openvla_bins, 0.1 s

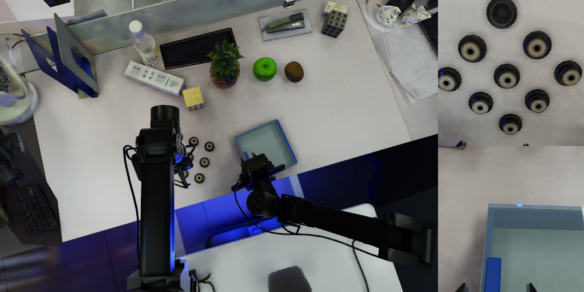R 91 41 839, -33 -74 58, 92 -40 2, 35. L -111 29 741, -1 15 99, -37 -92 14, 31. Camera 882, 1 -13 -99

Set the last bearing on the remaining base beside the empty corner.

130 131 123 128 128 128 115 128 128 128 128 128 128 91
